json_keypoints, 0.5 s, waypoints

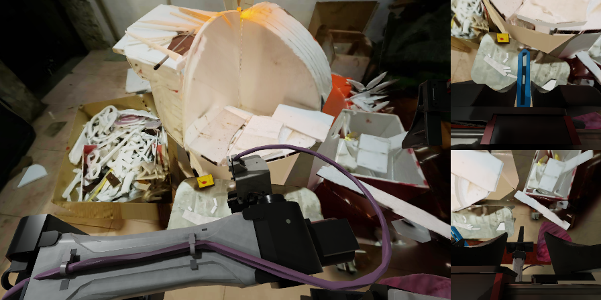R 276 -357 320, 48 -2 -87, -1 -100 2, 87. L 173 -33 179, 70 15 -70, 28 -96 7, 30. Camera 36 1 628, 56 6 -83, 6 -100 -3
{"right": {"points": [217.8, -354.3, 424.9, 276.2, -303.5, 318.8, 275.6, -410.5, 321.1]}, "left": {"points": [89.3, -51.1, 262.2, 180.3, -56.8, 180.3, 166.5, -8.8, 176.9]}}

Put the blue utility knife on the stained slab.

{"right": {"points": [217.8, -354.3, 425.0, 276.4, -303.5, 319.0, 275.7, -410.4, 321.3]}, "left": {"points": [195.8, 54.3, 314.1, 280.3, 17.0, 235.3, 289.6, 53.1, 237.0]}}
